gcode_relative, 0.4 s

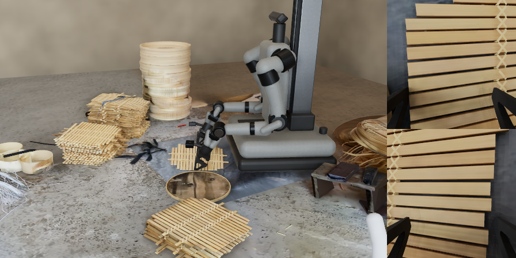R 411 -176 29, 48 20 -85, -2 -97 -24, 90. L 434 76 26, 43 -28 -86, -16 -96 23, 90. Base. Camera 555 1966 908, -5 -94 -34, -100 5 0

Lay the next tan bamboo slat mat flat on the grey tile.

T1 G91 G1 X-2.9 Y-20.0 Z2.1 A1.9 B-0.5 C0.5 S89.3
T2 G91 G1 X0.2 Y20.8 Z2.9 A-1.5 B-0.1 C-0.9 S89.1
